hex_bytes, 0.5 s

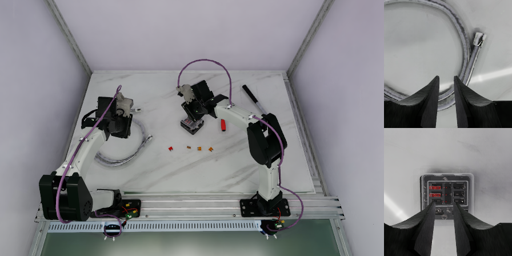R 6 862 573, -48 77 43, 66 -1 76, 26. L -275 827 461, 14 83 54, 97 0 -25, 22. Camera 945, 1 86 50, 100 -1 0

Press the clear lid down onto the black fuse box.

76F7FB88A80F7A4814B0F800800800800800800BD0
